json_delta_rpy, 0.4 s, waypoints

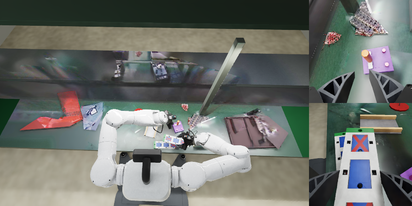R 315 -212 80, 17 73 -67, 97 -23 0, 62. L 463 -165 160, 33 -48 -82, -94 -22 -25, 33. Camera -96 -41 1377, 51 2 -86, 3 -100 -1

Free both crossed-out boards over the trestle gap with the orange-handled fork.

{"right": {"rotation": {"roll": -0.1, "pitch": -0.1, "yaw": 0.0}, "grip": 0.52}, "left": {"position": {"x": 21.8, "y": -55.3, "z": -24.0}, "rotation": {"roll": -1.2, "pitch": 14.3, "yaw": 3.6}, "grip": 0.35}}
